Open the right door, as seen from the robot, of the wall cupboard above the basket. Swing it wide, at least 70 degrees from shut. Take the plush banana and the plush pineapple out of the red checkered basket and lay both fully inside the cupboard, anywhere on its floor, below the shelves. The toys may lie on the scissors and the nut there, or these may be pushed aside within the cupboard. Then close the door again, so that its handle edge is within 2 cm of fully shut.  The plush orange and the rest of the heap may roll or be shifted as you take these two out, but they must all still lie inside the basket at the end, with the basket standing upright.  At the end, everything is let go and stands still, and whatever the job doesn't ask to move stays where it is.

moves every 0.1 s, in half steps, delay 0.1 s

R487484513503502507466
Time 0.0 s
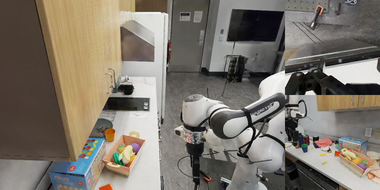C526 R558664394509598485482487402088e668571413

R471468526504504512466
R447440551509506523470
R428418573513508530479
R413398591516510537488
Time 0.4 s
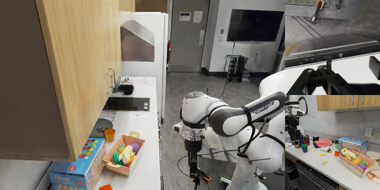C526 R554662396505599486482487402066e669571413

R405386600519512541500
R400380604520512542500
R399378606520512542500
R399380606520510542500
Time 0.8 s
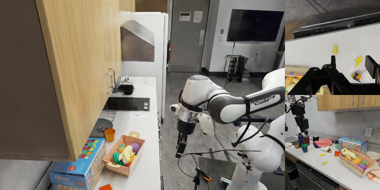C526 R540647409485599494478491403054e671572410

R399380606520510542500
R399382606523510541500
R396384607521510540500
R395384605521510540500
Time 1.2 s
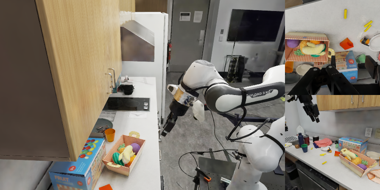C526 R523626425459591506473495404054e669572407

R392386606521510540500
R391386608522510539500
R391386608522510539500
R389386607521510538500
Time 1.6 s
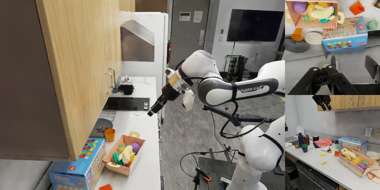C526 R510611438443580516469497405054e665570405

R388384608520510539500
R388384608520512539500
R386384607520512539500
R396396597517512535500
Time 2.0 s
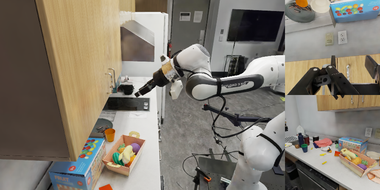C526 R493591454426561528464499407054e653566406

R402406587515512532500
R420426567512510525500
R434440553508508520500
R456460534506506513500
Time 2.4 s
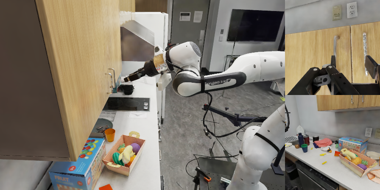C526 R481578466419547536460500409054e642564409

R473476518503504507500
R486486510
R493490507
R496492507
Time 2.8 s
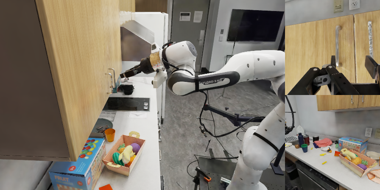C526 R477575469418543537459500409054e638563410

R496494507
R496496507
R497498505
R498500503
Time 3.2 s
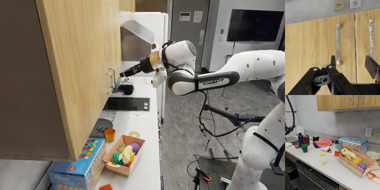C526 R477574469418543538458500409054e638563410

hold
hold
hold
hold
R486514515500500500485
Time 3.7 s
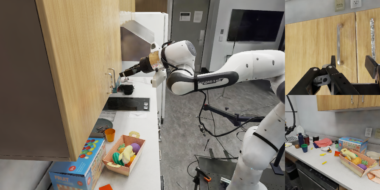C526 R477574470418543538458500409054e637563410

R473526530500500500485
R454542549499500502489
R439554560
R435550555
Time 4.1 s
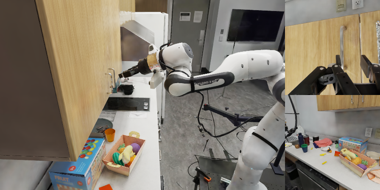C526 R474578474418543539457500410039e633563412

R434542545
R440526533
R447516522
R463506512502498501460
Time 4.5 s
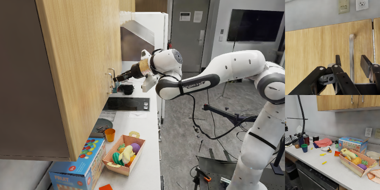C526 R465585481418543539457500410039e624563418

R478500505502498501460
R490496501502498501463
R497496498500500500473
R499496497500500500482
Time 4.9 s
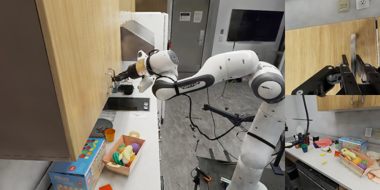C526 R462586482418543538458500409018e621563420

R502496504500500500490
R502496504500500500490
R502496504500500500490
R502496504
R502496504
R502496504
R502496504
R521498504500498500490
R538498504500494500490
R569498507502490501490
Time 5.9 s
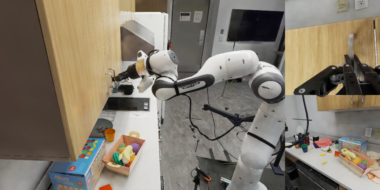C526 R462586481418543537459499409009e621563420

R598498512502488501490
R628498517504486501490
R649498524503484502490
R662498535503482502490
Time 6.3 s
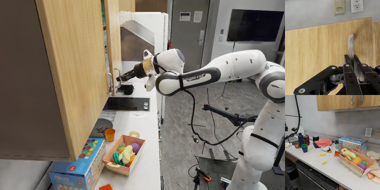C526 R470586482415543531466499406009e629563420

R666496542502482501490
R665496551502482501490
R662496559501482503490
R655496566501482506490
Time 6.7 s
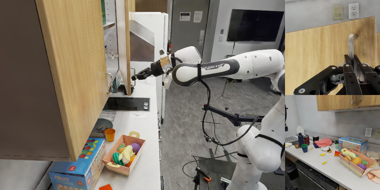C526 R491586486413544522475500403009e649565423

R646496572501482506490
R636496577501482506490
R626496581501482506490
R614496585501480506490
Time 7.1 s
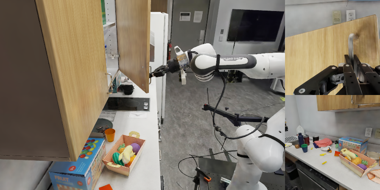C526 R512586495411544513486499401009e668572429

R606496586504480505490
R596498587503480502490
R586498588503478502490
R576498588504478501490
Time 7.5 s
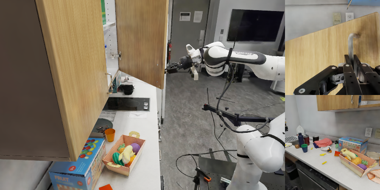C526 R530586509409542504495498400009e679579434

R570498589503476499490
R565498591504476498490
R560498595504476498490
R553498597504474498490
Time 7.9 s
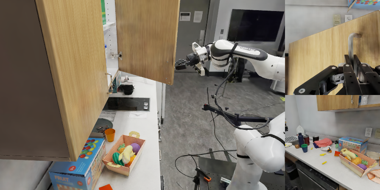C526 R543586524409541495504499400009e682584441

R551498601504474498490
R546498605504474498490
R543498610502474497490
R534498604502476497490
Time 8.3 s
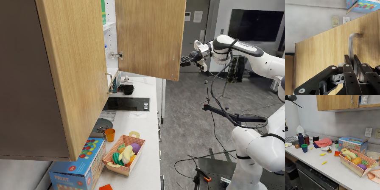C526 R552586541410541486515499401009e678587453

R529498598502478497490
R520498578502482497490
R511500563502486497490
R505500537502490497514
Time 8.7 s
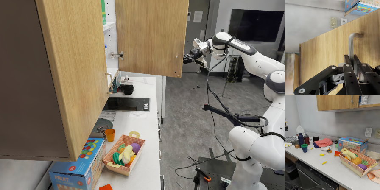C526 R558586555411541478524499403009e671592466

R500500519502494497514
R497500505502496497514
R492500497502496497506
R488502492502494497500
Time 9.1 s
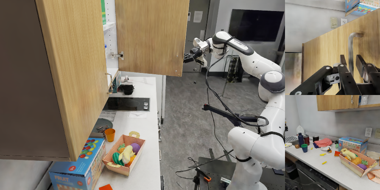C526 R559585559412540477525499403024e668594471

R487504491502494497500
R486502493
R491500496
R497500498
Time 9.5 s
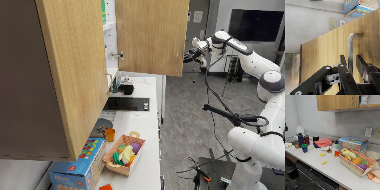C526 R558586558413542475527500404024e667594472

hold
hold
hold
hold
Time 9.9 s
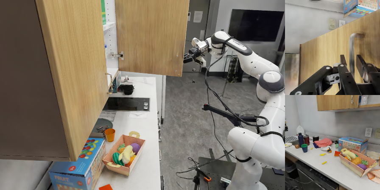C526 R558586558413542475528500404024e667594473

hold
R499498497
hold
hold
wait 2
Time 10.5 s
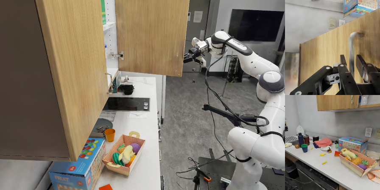C526 R558585558413542475528500404024e667595473

hold
R523490505
R546480511
R579472507
R604468502
R621470484
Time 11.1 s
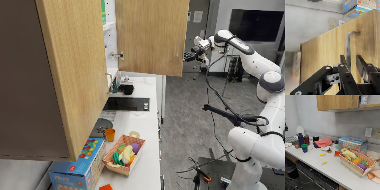C526 R564583559413542475528500404024e668595472

R625474470
R597482440501500496500
R566488414502500494500
R515500376502500489500
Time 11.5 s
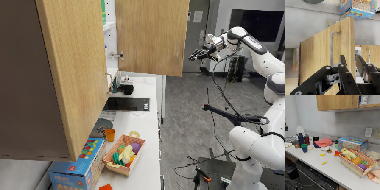C526 R583578555413542475527500404024e675595466

R480510345503502485500
R448524332504504479500
R429538328506508473500
R414554336507510464500
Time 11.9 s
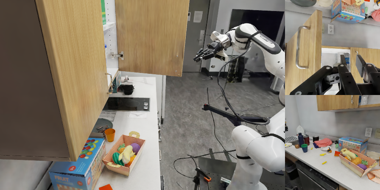C526 R584575536416547475529501404024e684592453

R406566345509512458500
R401572356510514452500
R399572362510514452500
R398578371510512452500
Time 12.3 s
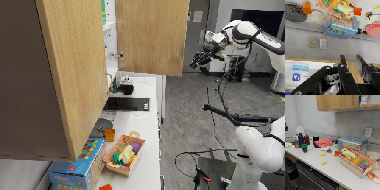C526 R572578509426564479528500404024e686585435

R398582378511508454500
R392600398509502461540
R389614415509496465540
R385634441508486474540
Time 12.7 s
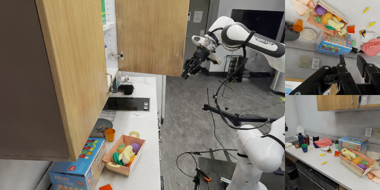C526 R554587484445582485527500404031e679578426

R384648462506480480538
R383660485502470489530
R385666503501462496521
R388668517496458502513
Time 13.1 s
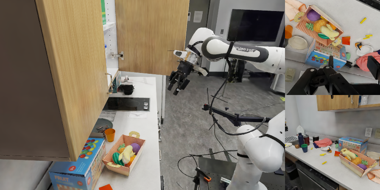C526 R540603476456588484535500406061e670572427

R388668522492456504500
R388666522491456506500
R386666523494456506500
R386664528496458507500
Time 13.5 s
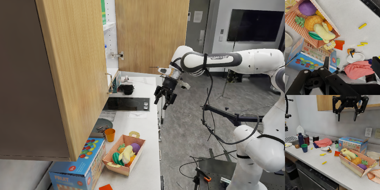C526 R522630476462588471558498418074e652568436

R383660536498458506500
R389648544502462504500
R412614550509472504500
R409618555513470502500
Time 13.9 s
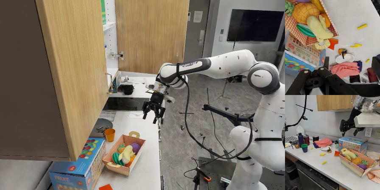C526 R508652475466583457574495433074e625565435

R401628552513464502500
R396650556509460501500
R403662560507462500500
R411658559504464501500
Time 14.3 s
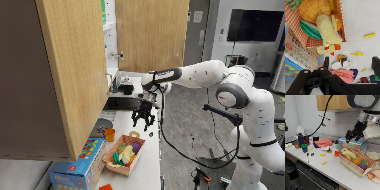C526 R494667476473585454585499447074e593573425

R427626553501472503500
R439590549499478504500
R460548543498486506500
R477520538498494506500
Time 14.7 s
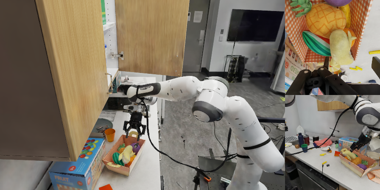C526 R484687479482586452592497461074e574588428

R488504533497498508500
R496500528497502508500
R497502527497502508500
R501506524497502508500
